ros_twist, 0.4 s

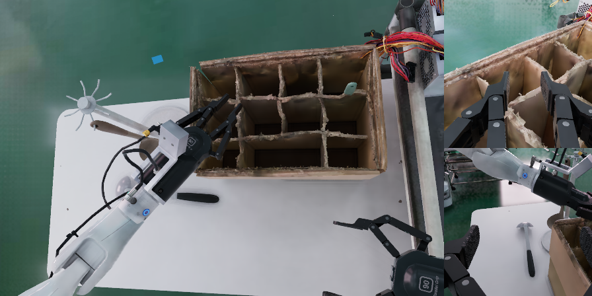R 352 -44 465, 15 98 -13, 99 -15 -2, 95. L 624 141 324, 78 -57 -27, -58 -82 4, 32. Camera 431 -19 983, 15 25 -96, 5 -97 -25

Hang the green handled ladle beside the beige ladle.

right_twist: {linear: {x: 0.000, y: 0.000, z: 0.000}, angular: {x: 0.00, y: 0.00, z: 0.00}}
right_gripper: {position: 0.095}
left_twist: {linear: {x: 0.037, y: -0.109, z: -0.019}, angular: {x: 0.00, y: -0.04, z: -0.01}}
left_gripper: {position: 0.033}
